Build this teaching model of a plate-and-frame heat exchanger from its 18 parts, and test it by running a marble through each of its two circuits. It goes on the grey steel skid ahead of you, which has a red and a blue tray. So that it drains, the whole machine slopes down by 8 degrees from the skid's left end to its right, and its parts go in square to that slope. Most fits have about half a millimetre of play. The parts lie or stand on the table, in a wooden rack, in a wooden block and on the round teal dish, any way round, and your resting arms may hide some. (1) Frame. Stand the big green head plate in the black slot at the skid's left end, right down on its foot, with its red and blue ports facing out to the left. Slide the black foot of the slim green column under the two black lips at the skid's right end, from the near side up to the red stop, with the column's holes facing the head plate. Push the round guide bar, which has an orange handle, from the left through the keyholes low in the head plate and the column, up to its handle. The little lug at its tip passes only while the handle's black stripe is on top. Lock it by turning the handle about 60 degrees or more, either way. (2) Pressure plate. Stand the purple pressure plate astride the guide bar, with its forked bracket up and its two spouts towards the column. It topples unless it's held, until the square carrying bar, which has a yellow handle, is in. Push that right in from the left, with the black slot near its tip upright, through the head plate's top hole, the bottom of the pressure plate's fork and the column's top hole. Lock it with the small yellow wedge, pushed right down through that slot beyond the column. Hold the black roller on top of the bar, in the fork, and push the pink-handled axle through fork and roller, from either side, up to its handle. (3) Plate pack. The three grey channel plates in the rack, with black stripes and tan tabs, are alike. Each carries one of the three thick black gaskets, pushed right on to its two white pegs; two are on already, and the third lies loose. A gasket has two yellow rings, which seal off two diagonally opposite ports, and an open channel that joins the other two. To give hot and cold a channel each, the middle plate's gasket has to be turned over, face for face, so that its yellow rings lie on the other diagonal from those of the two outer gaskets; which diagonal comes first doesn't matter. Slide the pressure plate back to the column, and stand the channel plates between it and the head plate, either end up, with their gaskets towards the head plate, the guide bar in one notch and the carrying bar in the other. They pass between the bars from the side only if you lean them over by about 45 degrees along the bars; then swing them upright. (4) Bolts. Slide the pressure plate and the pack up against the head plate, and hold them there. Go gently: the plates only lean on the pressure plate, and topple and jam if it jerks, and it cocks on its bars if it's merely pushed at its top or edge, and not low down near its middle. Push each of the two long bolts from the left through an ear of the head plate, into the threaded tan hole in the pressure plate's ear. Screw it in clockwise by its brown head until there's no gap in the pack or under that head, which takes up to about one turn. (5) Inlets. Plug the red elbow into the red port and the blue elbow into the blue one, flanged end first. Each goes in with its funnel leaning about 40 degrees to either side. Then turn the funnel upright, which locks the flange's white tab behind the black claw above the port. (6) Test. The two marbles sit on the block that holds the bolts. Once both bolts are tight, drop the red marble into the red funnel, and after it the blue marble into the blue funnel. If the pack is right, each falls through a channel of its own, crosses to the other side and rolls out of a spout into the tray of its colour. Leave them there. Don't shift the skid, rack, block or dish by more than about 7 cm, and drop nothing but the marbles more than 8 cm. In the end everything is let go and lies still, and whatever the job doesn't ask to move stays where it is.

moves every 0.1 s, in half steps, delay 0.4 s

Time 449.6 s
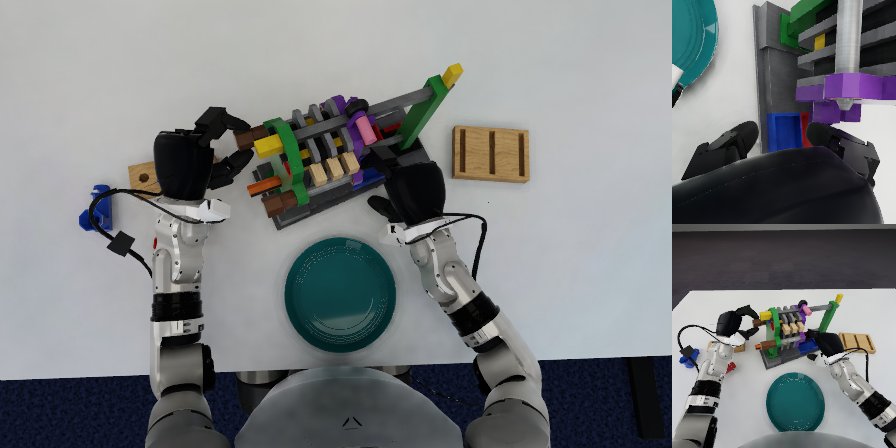C578 R514659300441573534472442576046e559645232 L468639308564549559505421561025e451640231

L504502496522506509490
L504502496512504505490
L504502496
L502502496
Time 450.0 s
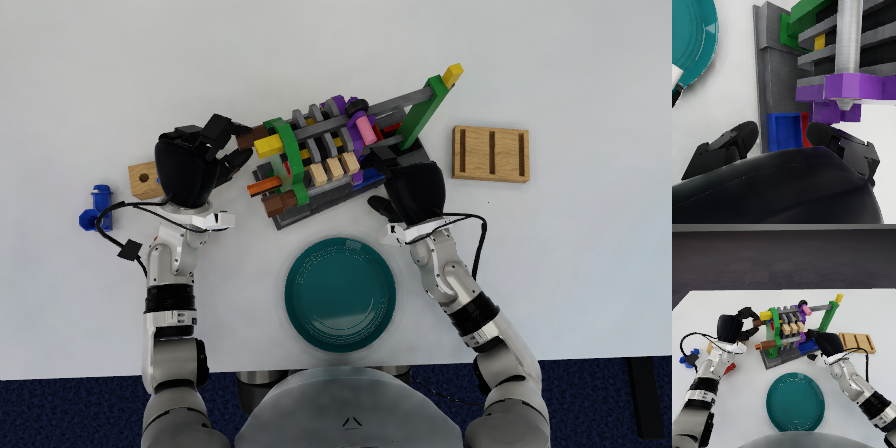C578 R514659300441573534472442577046e559645232 L468639308561542567514411543025e450639233

L502500496
L502500496
L502502496
L502502498
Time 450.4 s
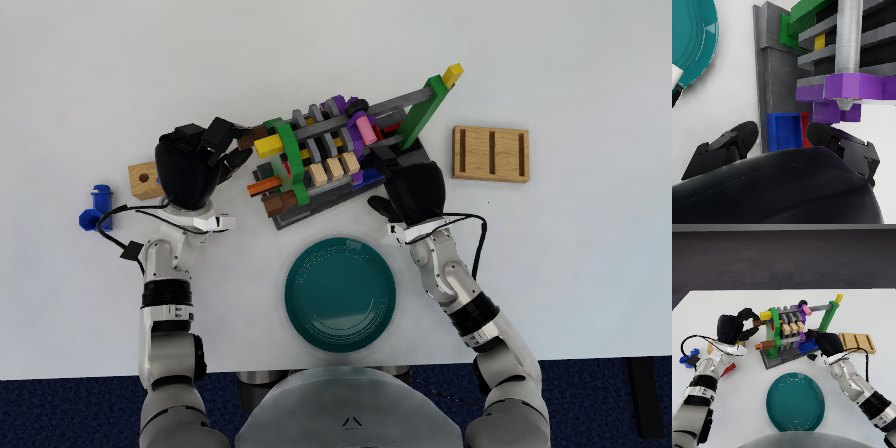C578 R514659300441573534472442577046e559645232 L468639308560539570518408536025e449637234

hold
hold
hold
hold
hold
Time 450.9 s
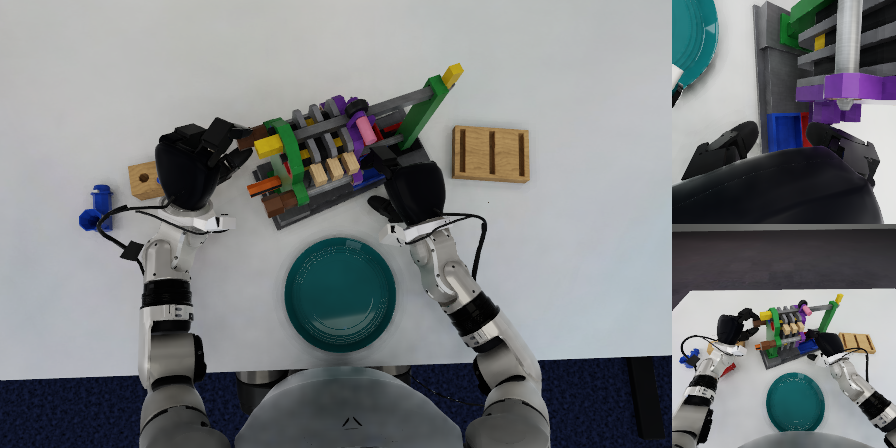C578 R514659300441573534472442577046e559645232 L468639308561539569518408536025e449637234

L500500498
L500500498500500500514
L500500498500500500509
L500500498494500498520
L494500502488496495518
L488498503479490489518
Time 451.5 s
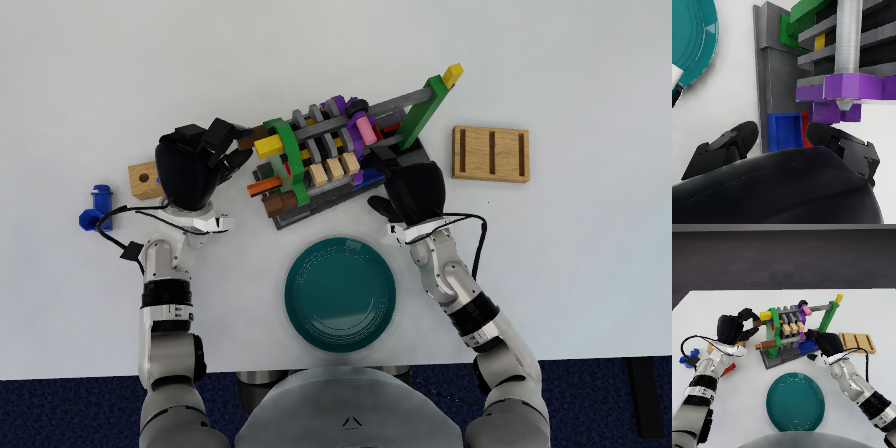C578 R514659300441573534472442577046e559645232 L468639308561538569518408535025e449637234

L484496505471488483514
L484492505465486480511
L484492507461486480509
L484492505461486478507
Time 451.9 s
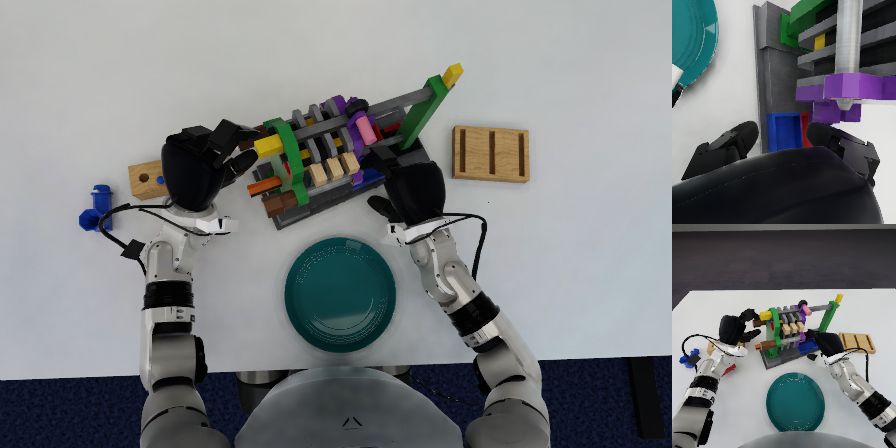C578 R514659300441573534472442576046e559645232 L471640307563543565518411541036e450639233

L484492505461486478506
L484494505459486478505
L484494505459486480505
L484496503459486480505
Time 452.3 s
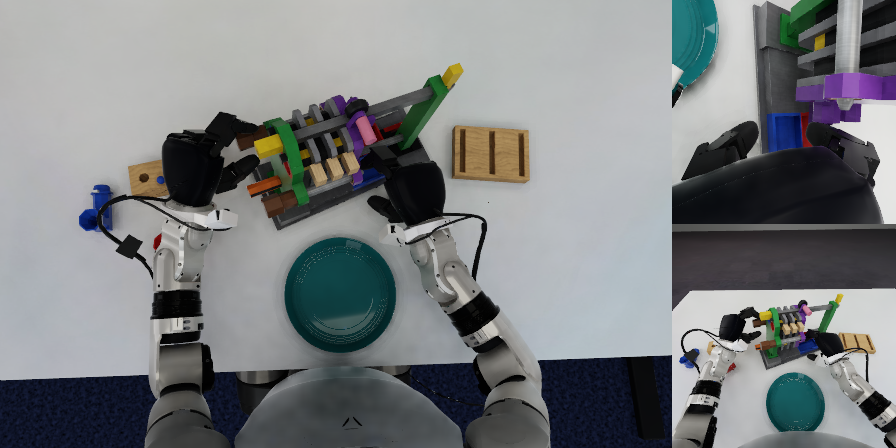C578 R514659300441573534472442576046e559645232 L471640307565550557509420559041e451641231

L484496503459486480505
L486496503459488478505
L488498503457488478505
L490498504457488480505
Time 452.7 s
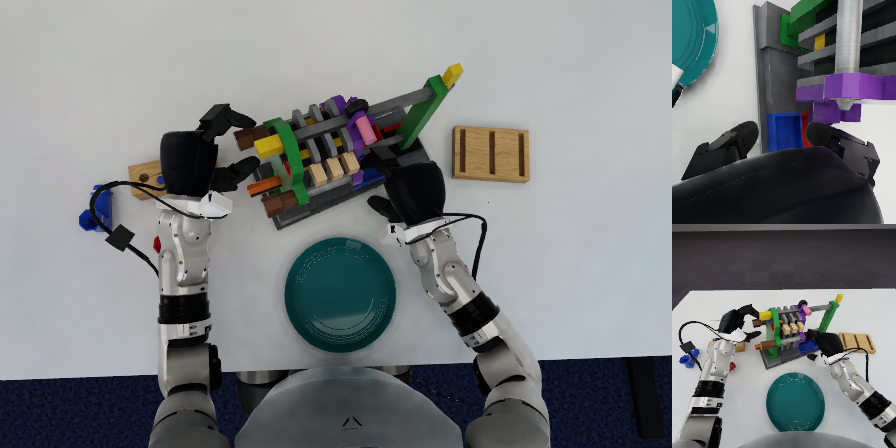C578 R514659300441573534472442576046e559645232 L470639307568555548497437577042e454642231

L490500502457488480505
L488500501457488480505
L488502501457488480505
L488502501457488480505
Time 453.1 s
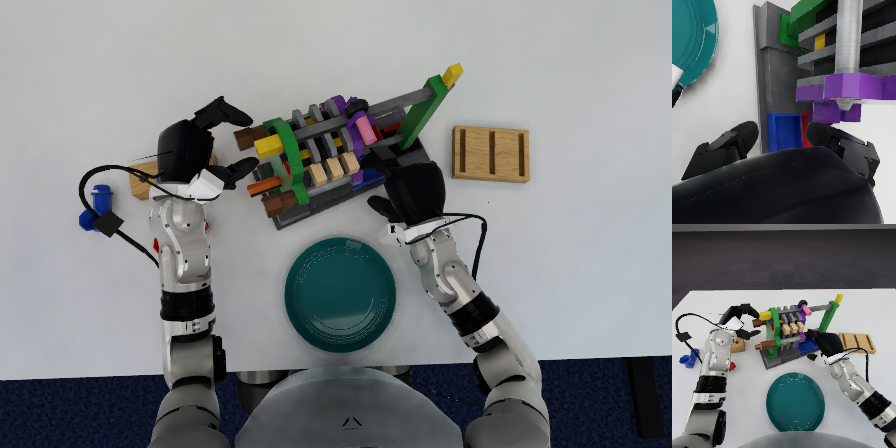C578 R514659300441573534472442576046e559645232 L470639307573558536488459590042e455641234

L486506501455486482505
L486508501455486482505
L486508501455486482505
L488508499455486482505
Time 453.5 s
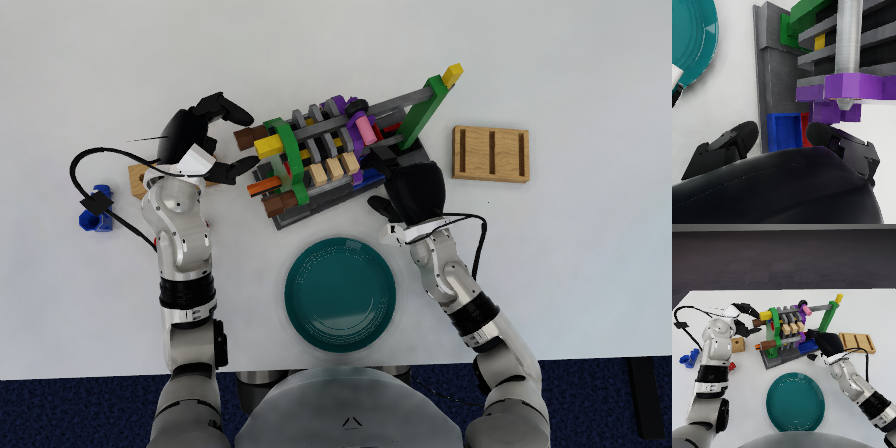C578 R514659300441573534472442576046e559645232 L470638307579556524482484597042e456637239

L488508499455486482505
L488508499455488484505
L490508500455488484505
L490506500457488484505
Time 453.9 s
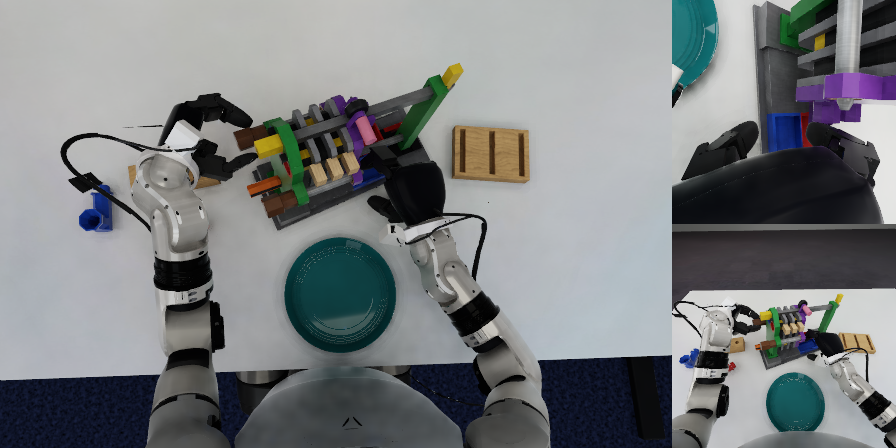C578 R514659299441573534472442576046e559645232 L470638308585551513477514596042e456631246

L492506500459488484505
L490506500469490486505
L492506498476492491505
L492504500488494495496
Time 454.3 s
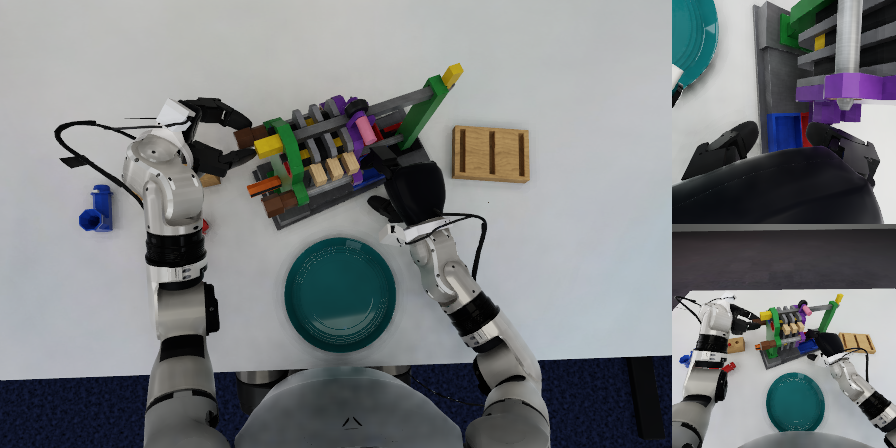C578 R514659299441573534472442576046e559645232 L470638308589545505476537590042e456626250

L492500502494494500500
L494496502
L494494502
L494494502
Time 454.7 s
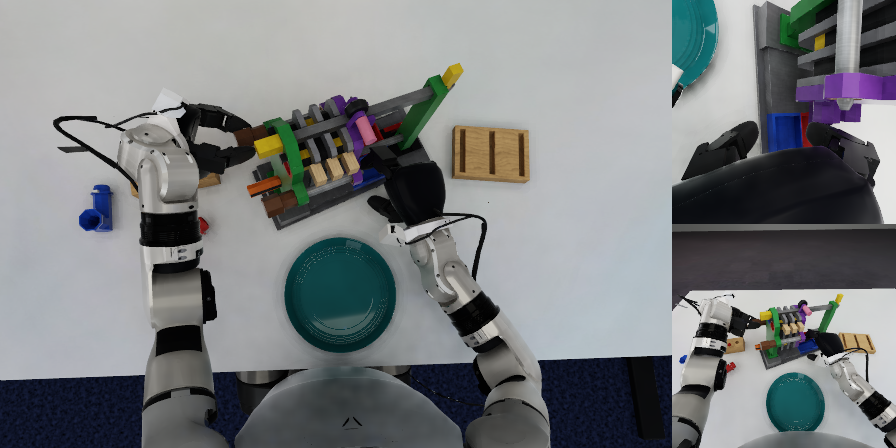C578 R514659299441573534472442576046e559645232 L469639307592539501477553581042e456621253

L496496502
L496496502500498500478
L498498502500500500478
L498500500500500500484
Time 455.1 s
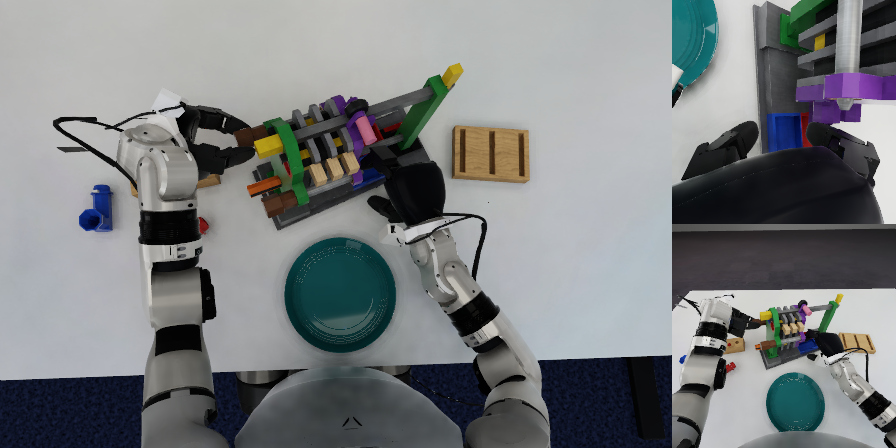C578 R514659299441573534472442576046e559645232 L469639307592539501476555580042e456620253

L500502500500500500494
hold
hold
hold
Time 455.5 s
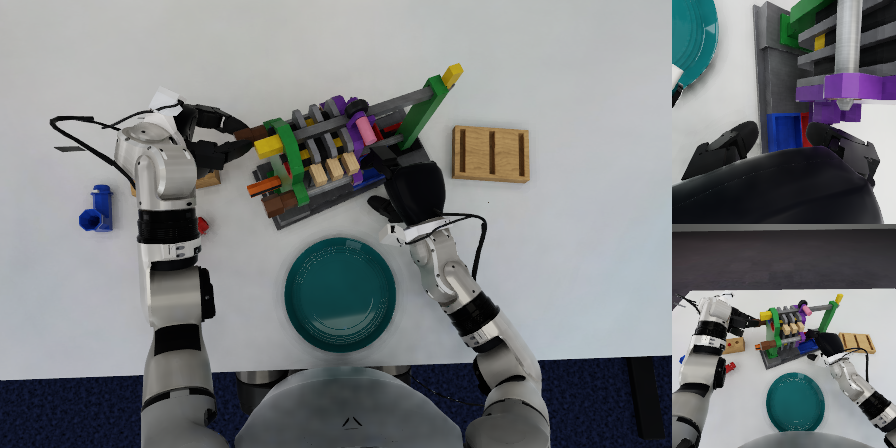C578 R514659299441573534472442576046e559645232 L468638308592539502475555580026e456620253

L500500498500500500485
hold
hold
hold
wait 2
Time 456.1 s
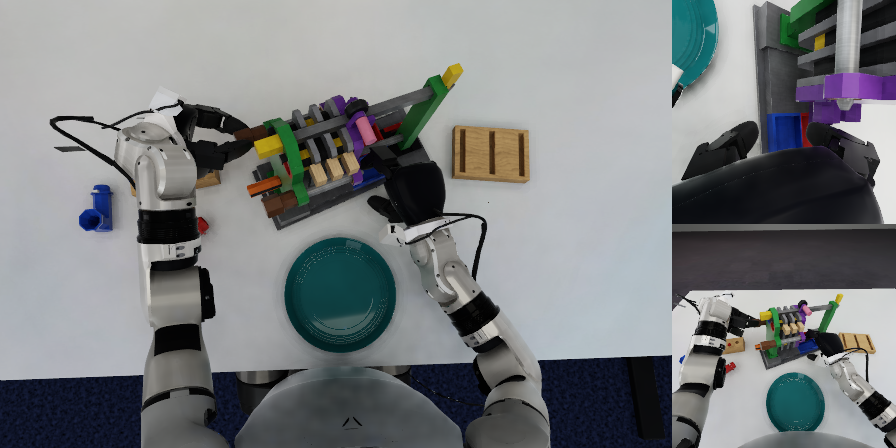C578 R514659299441573534472442576046e559645232 L468638308592539502475555580026e456620253

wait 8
L500502502504502502490
L502502502510502504490
L502502502522504509490
L504500502531504514490
L504498502537504516490
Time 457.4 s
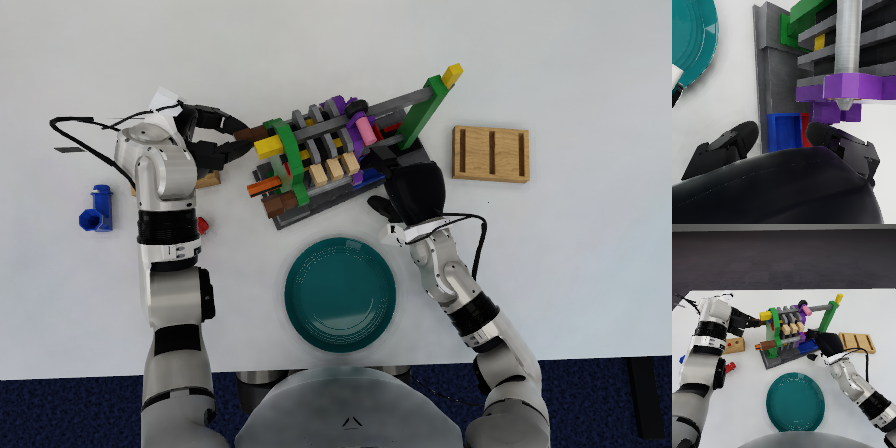C578 R514659299441573534472442576046e559645232 L468638307592539502475554580026e456621253

L506498502539506518490
L506498502541506518490
L506498500541506518490
L506498500543506518490
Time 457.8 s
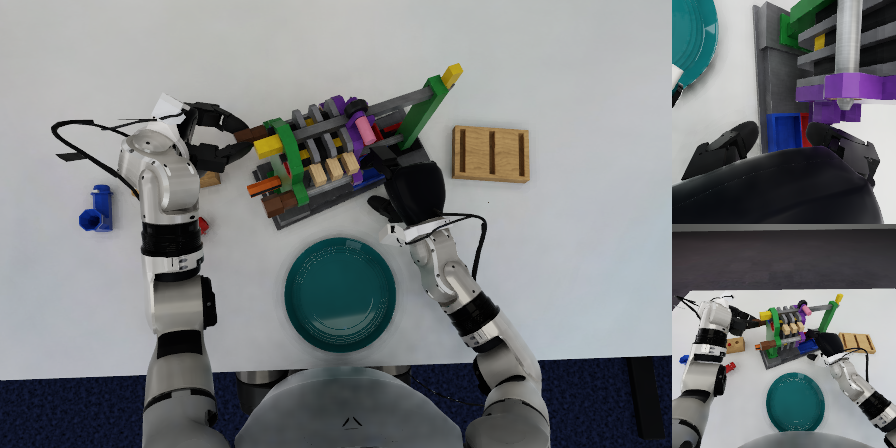C578 R514659300441573534472442576046e559645232 L468639308589545506474542587026e455624251

L506498500541508518490
L504498500541508518490
L504498500541508516490
L506498500543508516490
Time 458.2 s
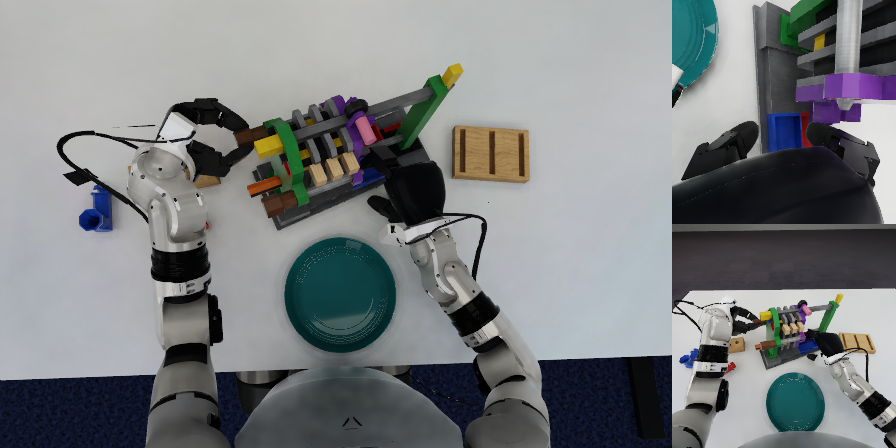C578 R514659299441573534472442576046e559645232 L468639308583553516473512596026e456632245

L506498500541508516490
L506498500541508516490
L506498498541508516490
L506498498543508516490
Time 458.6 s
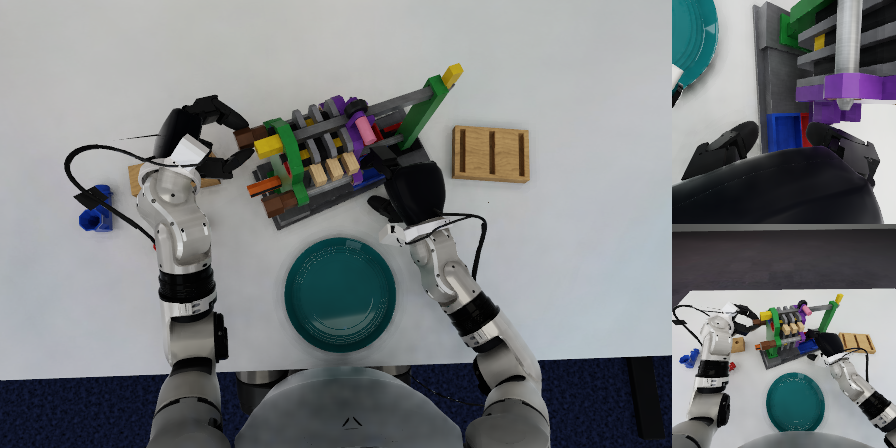C578 R514659300441573534472442576046e559645232 L468639308578557525477489597026e456637240

L506500498541508516490
L506500500541508516490
L504500500541508516490
L504500500543508518490
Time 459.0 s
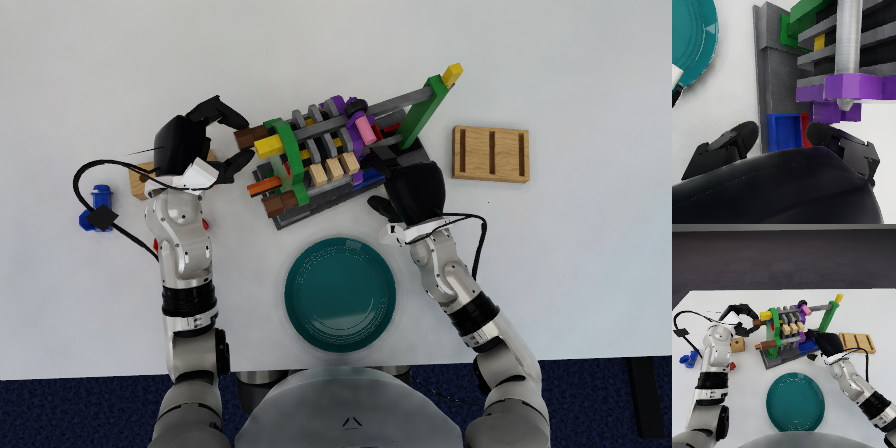C578 R514659300441573534472442576046e559645232 L468639308572558537483463591026e456640235

L504500498543508518490
L500500500500500500490
L500500500500500500490
hold
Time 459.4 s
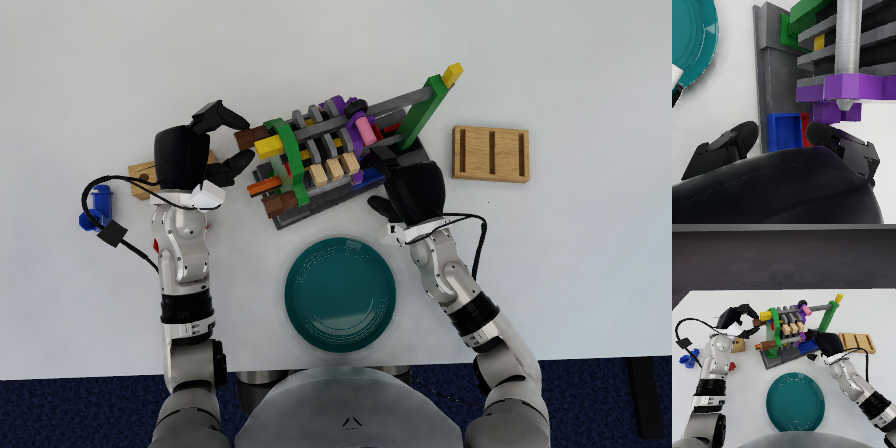C578 R514659299441573534472442576046e559645232 L468639308568555549493438578026e455642232

hold
hold
hold
hold
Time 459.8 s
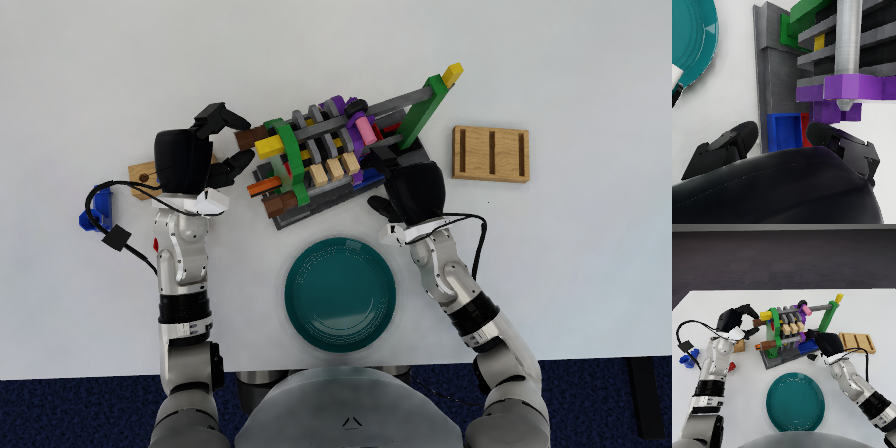C578 R514659299441573534472442576046e559645232 L468639308566555551497434575026e454642231

hold
hold
L502500500500500500527
L502500500500500500527
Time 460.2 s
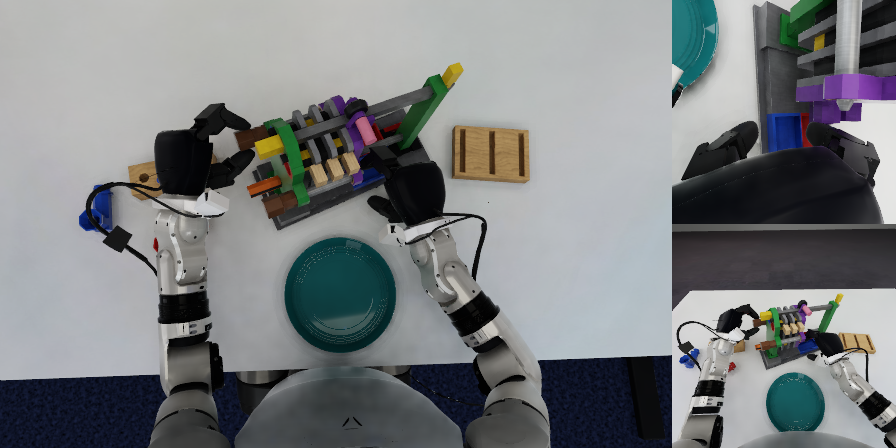C578 R514659299441573534472442576046e559645232 L468639308566554552497433574026e454642231

L500500500500500500520
L496500500500498500514
L496500500500498500510
L496500502500498500508
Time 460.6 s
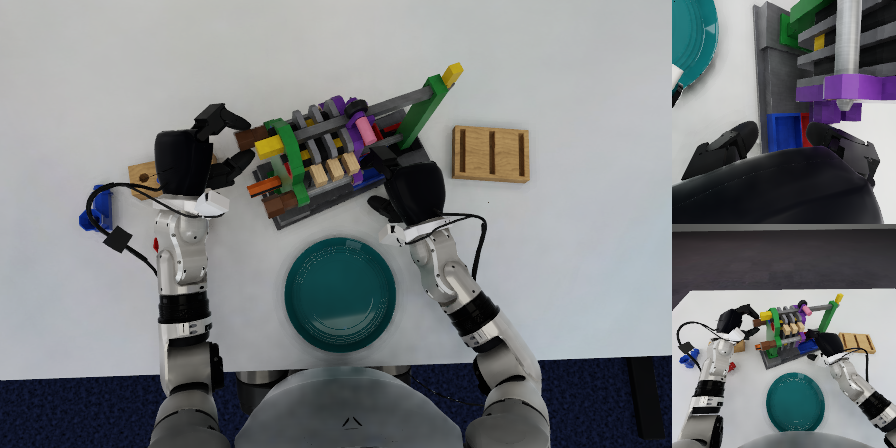C578 R514659299441573534472442576046e559645232 L469639308567554551498433574033e454642231

L496498502500498500507
L498498502500498500506
L498498502500500500505
L498498500500500500505
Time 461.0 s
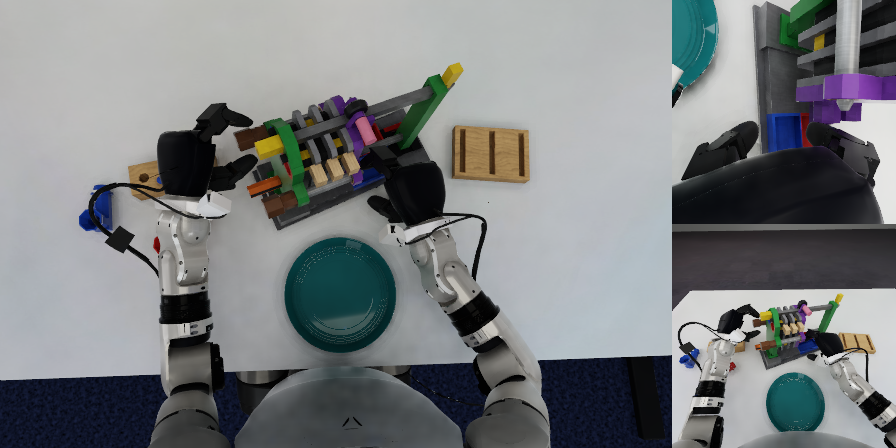C578 R514659299441573534472442576046e559645232 L469639308567554551498433574041e454642231

L500496500500500500505
L500498500500500500505
L500498500500500500505
L500500500500500498505
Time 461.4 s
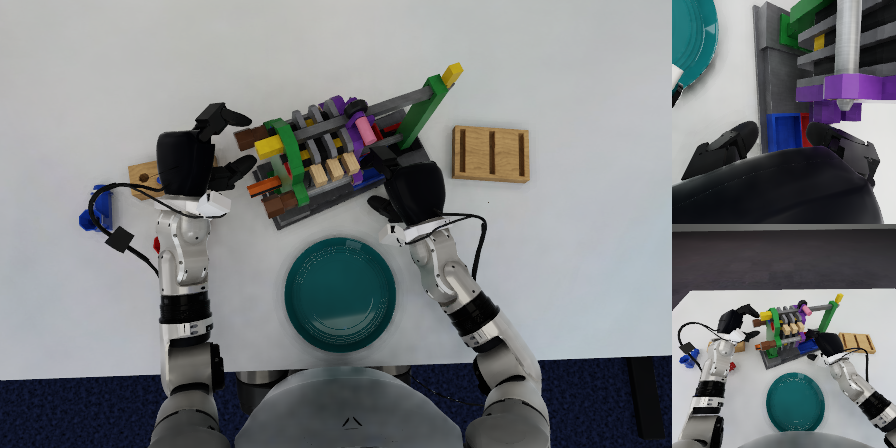C578 R514659299441573534472442576046e559645232 L469639308566554551497433574042e454642231

L500500500500500500505
R506500502 L494496496502500500505
R512500505500500498500 L490492492502500500505
R521504511498500494500 L477484481502500500505
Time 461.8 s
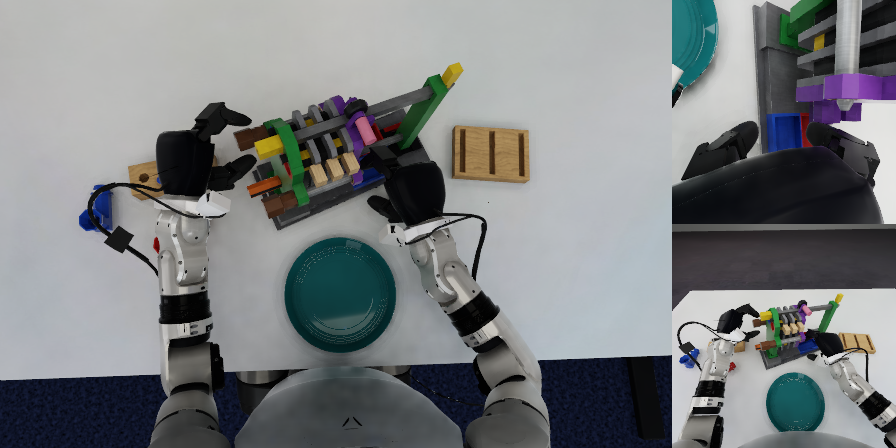C578 R514659300441573534472442576046e559644232 L469639308566554552497433574042e454642230

R531504516496502492500 L467478472502498498505
R535504518496504492500 L450482464498492494505
R539506518496508492500 L438488459494484490505
R537506518496512494500 L455494472494488492505
R533504516498512496500 L453498474490484492505
R527502513498512496500 L441508469485478489505
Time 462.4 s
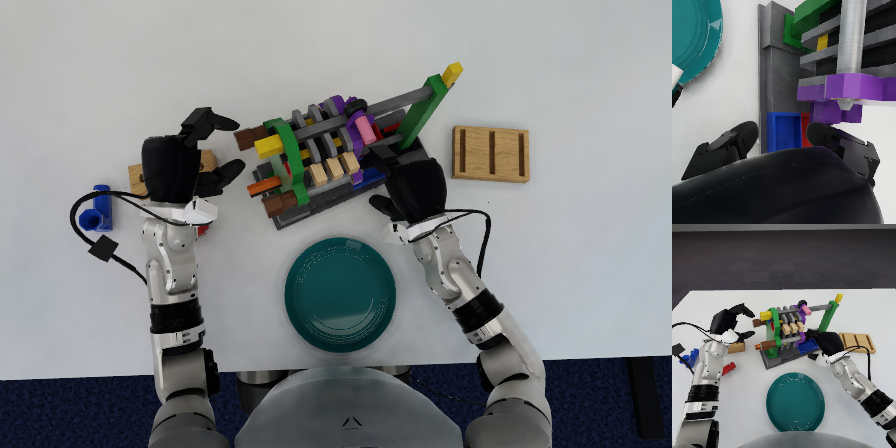C578 R515659300441575531467443575046e560644233 L463636304565554553496433574042e452642227

R527502513498512496500 L445508471486480491505
R527502513498512496500 L441508471482478491505
R525500513500510498500 L433510469476474491505
R519500511500508498500 L449510477482480493505
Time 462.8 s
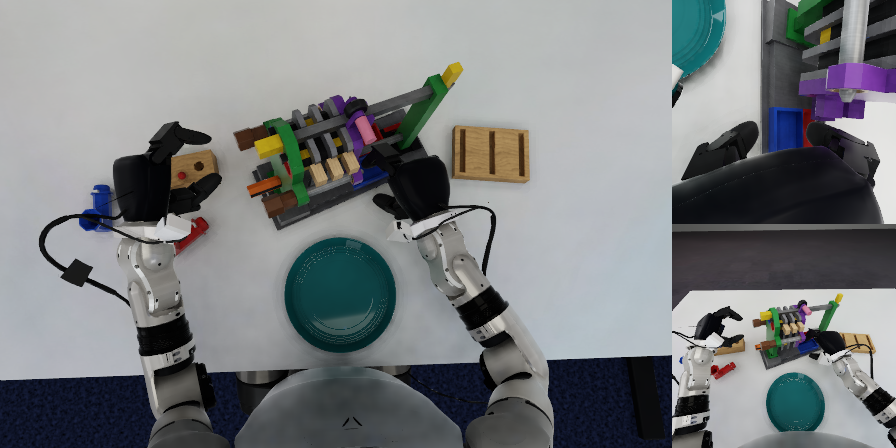C578 R516660300442576530466444575046e561643234 L456636299563554556486437576042e451643223

R514502507500506498500 L451510480480480493505
R508502504 L443516475474476495505
R506500502 L429520471468470496505
L427522472466468498505
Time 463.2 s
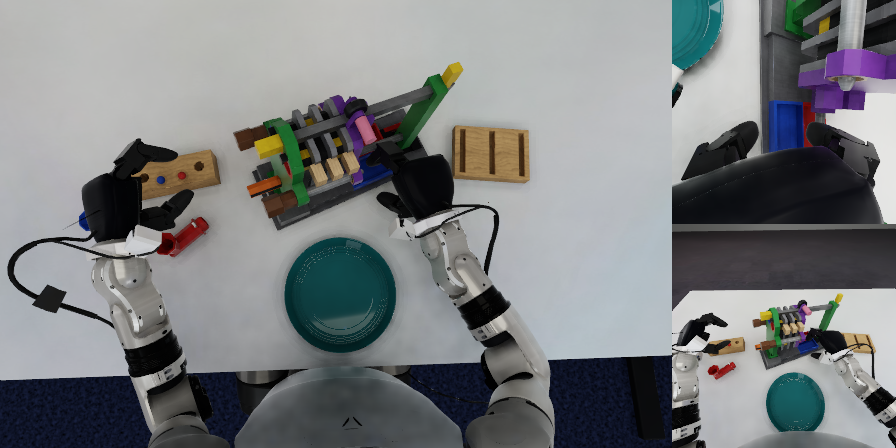C578 R518660301443576531467445577046e561643234 L446637294558557558473446580042e450644219

L427524474466468500505
L429524475466466502505
L431526477468466504505
L431532477468464504505
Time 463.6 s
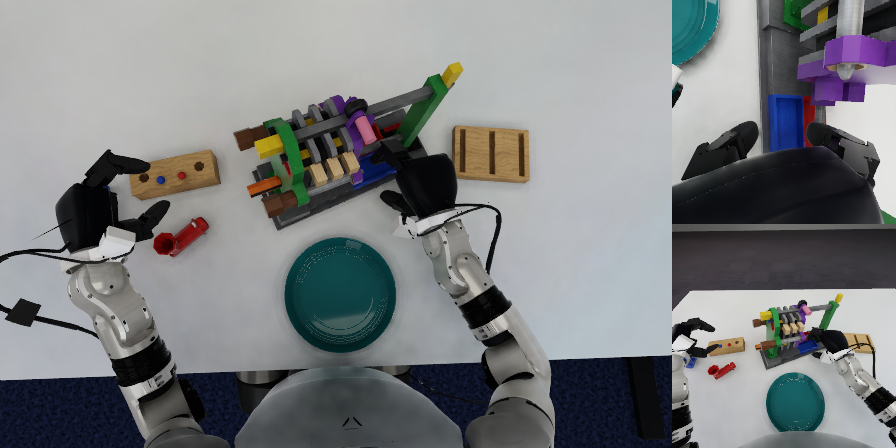C578 R519660302445577532469445577046e561643234 L435640289552565556458462583042e447642218

L433536479470464509505
L435538479471462511505
L439538479473464513505
L447534479477466513505
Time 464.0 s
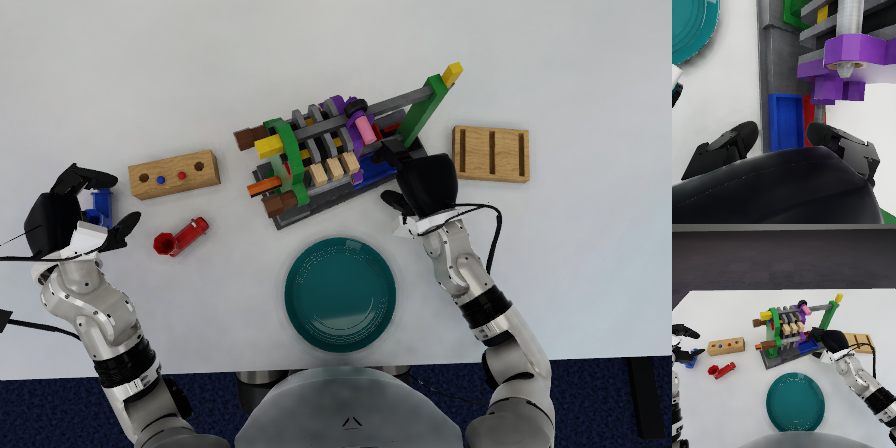C578 R519660302445577532469445577046e561643234 L424643286540575552444476579042e443640219

L457526482481472511505
L463522486485478511505
L467520486487480511505
L471518489490482510505
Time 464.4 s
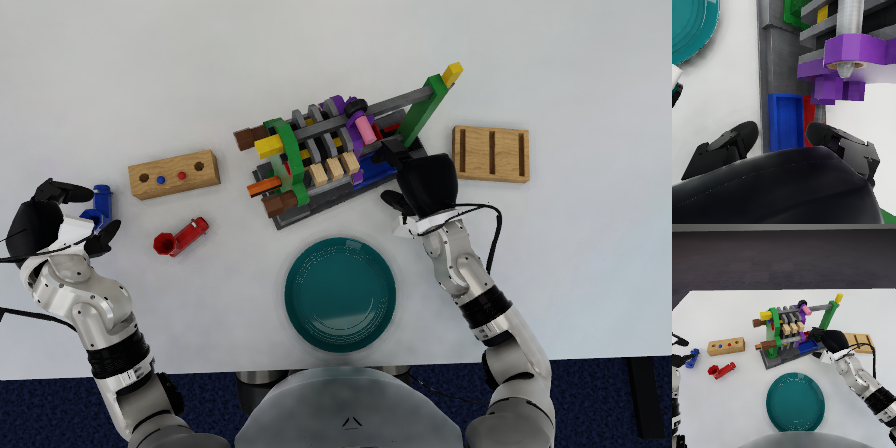C578 R519660302445577532469445577046e561643234 L416648284528583548431483570042e442639220

L475516489492486510505
L479516489492488508505
L484512491494490506505
L484512491494490506505
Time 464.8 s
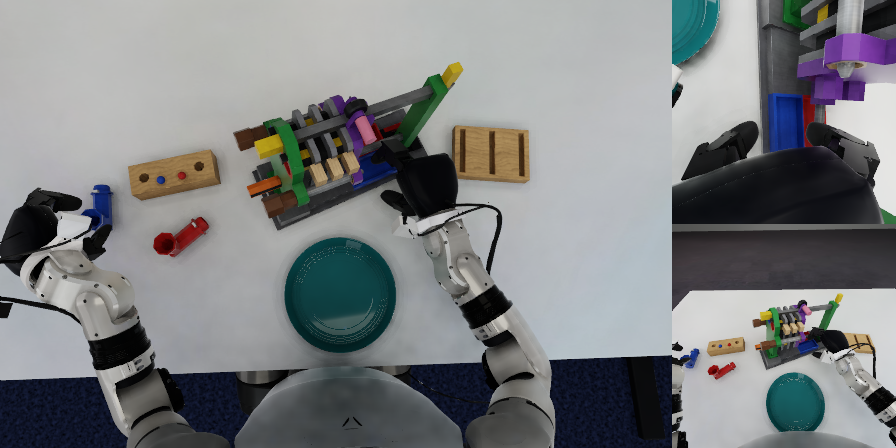C578 R519660302445577532469445577046e561643234 L411651282518588545424484563043e442638222

L482512491494490508505
L484514491494490506505
L488510493494492504505
L492508494496496504505
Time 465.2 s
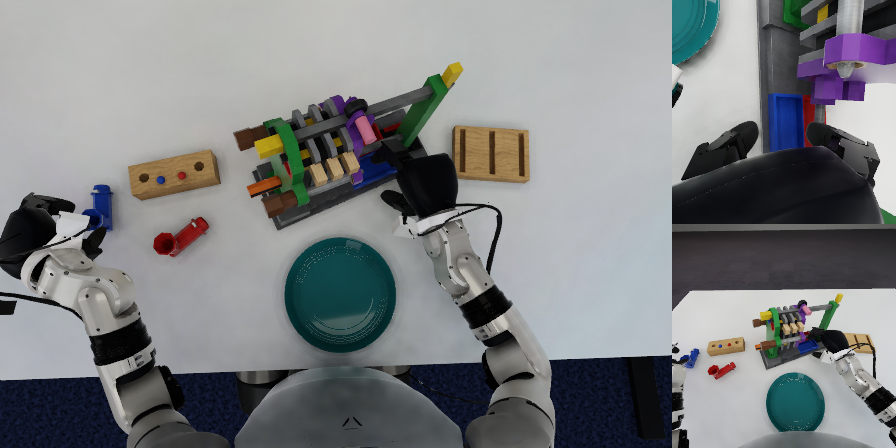C578 R519660302445577532469445577046e561643234 L408652281513589543420483558043e442638223

L494506494496498504505
L494504494496498504505
L494504494496498504505
L494504494496498504505
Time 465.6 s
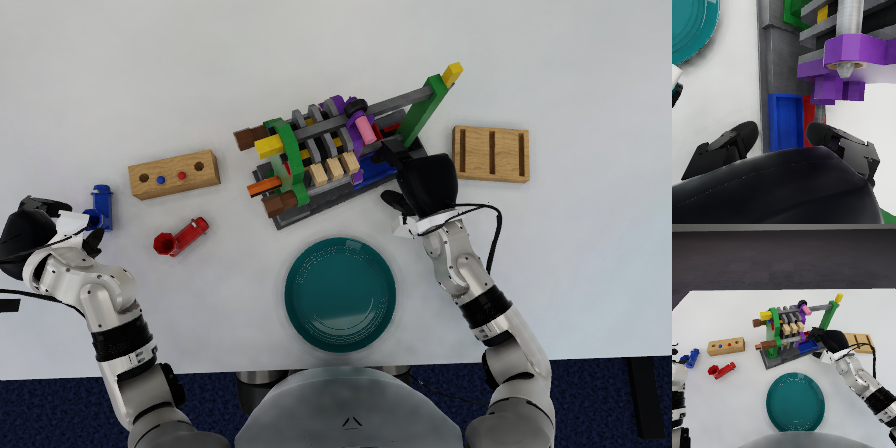C578 R519660302445577532469445577046e561643234 L407653281510590542419483556043e442638223

L494504494496498502505
L496504496498498502505
L498502496498500500505
L498500498500500500505
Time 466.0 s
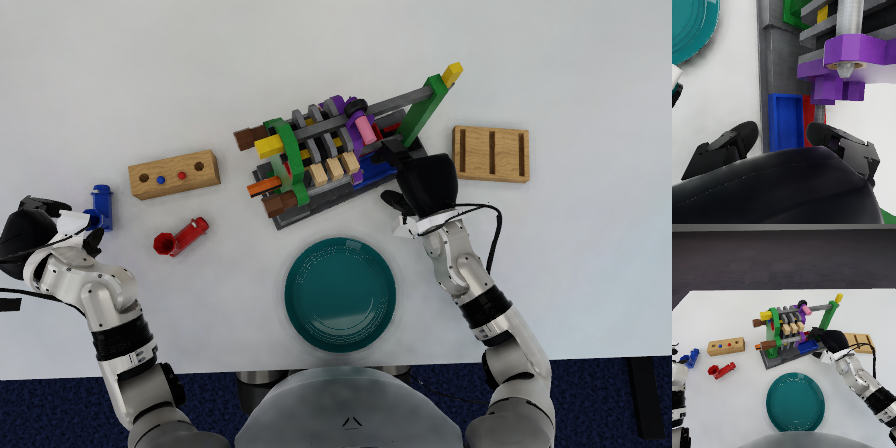C578 R519660302445577532469445577046e561643234 L406654281509590542419482555043e442638223

L498500500500500500505
L500498502500500500505
L500498500500500500505
L500498502502500500505
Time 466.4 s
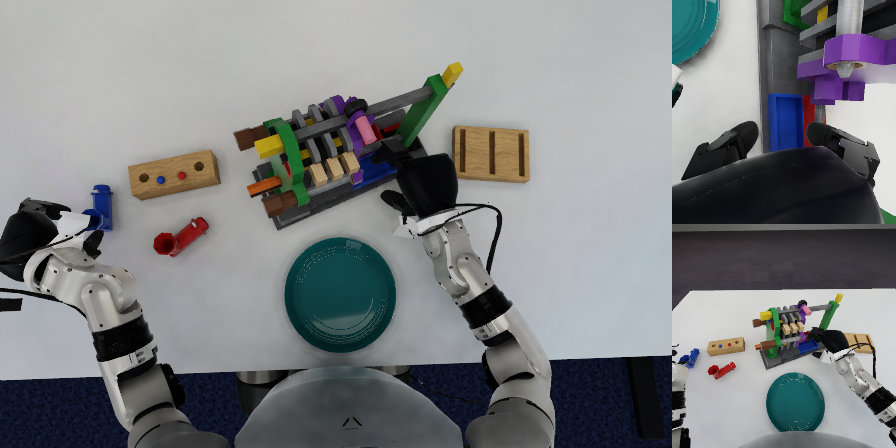C578 R519660302445577532469445577046e561643234 L406654280508591541418483555043e442638223

L500498502502500500505
L500502504502500500505
L502508504500500500505
L504520508500500500505
L504528510500500498505
L504522510500500498505
L504518508500500498505
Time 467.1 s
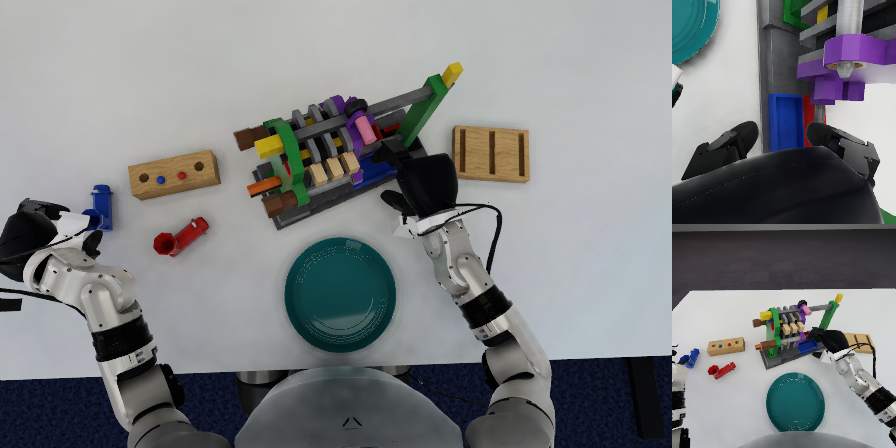C578 R519660302445577532469445577046e561643234 L406654280507591541418482555043e442638223

L504518508502500498505
L506520508502500498505
L504516508500500498505
L504514508
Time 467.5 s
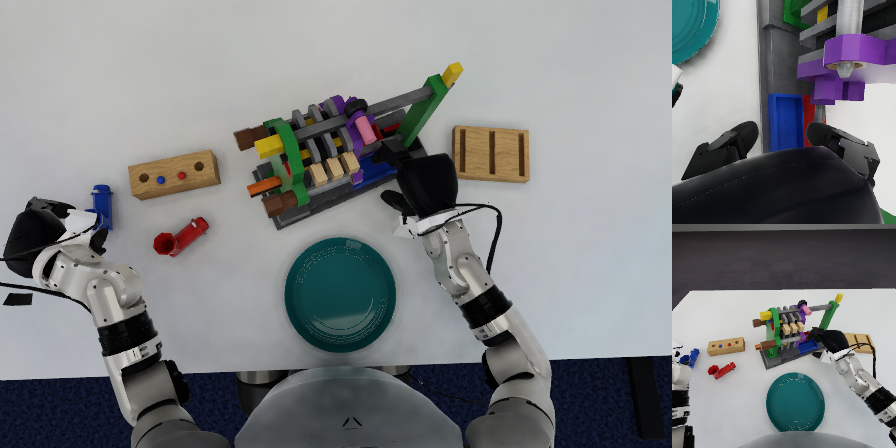C578 R519660302445577532469445577046e561643234 L406658282507591540418482555043e444639224

L504516508
L504512506500502498489
L504508504502502498489
L504504502502500498474
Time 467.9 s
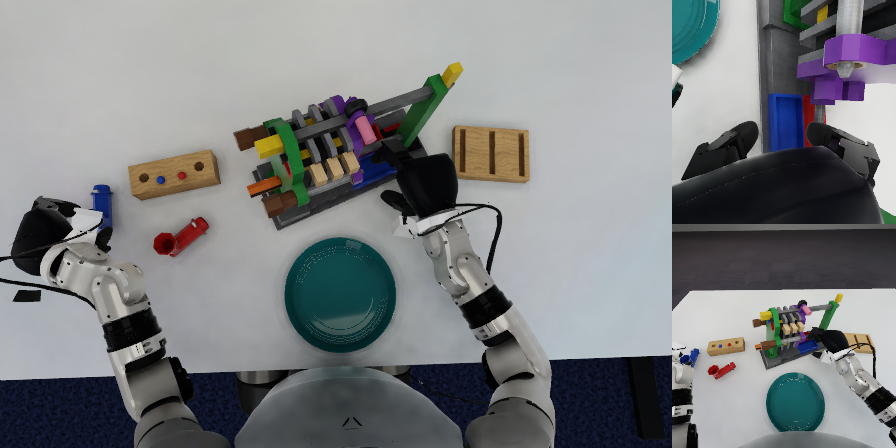C578 R519660302445577532469445577046e561643234 L406660283507591541418482554043e445639225

L504502502502500500476
L504504500500500498484
L504502500500500498486
L504502500500500498486
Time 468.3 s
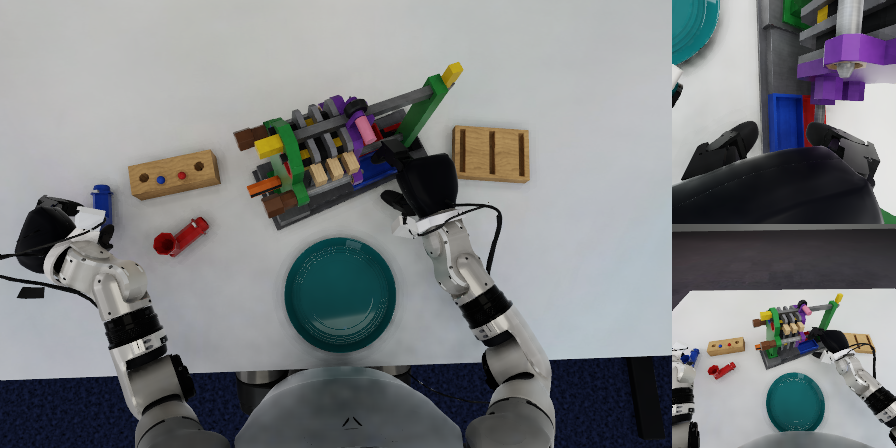C578 R519660302445577532469445577046e561643234 L406662283507591541418482555036e445639226

L504502500500500498486
L504502500
hold
hold
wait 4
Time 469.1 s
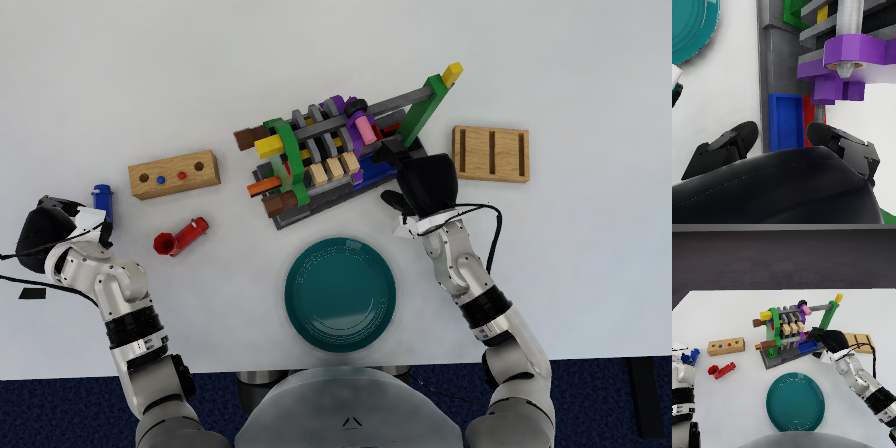C578 R519660302445577532469445577046e561643234 L406662283507591541418482554032e445639226

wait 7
L500492500
L500482500
L498462500
L494442500500500506490
L490440502502500508490
L492450504504500508490
L492468502504498506490
L490476502504498508490
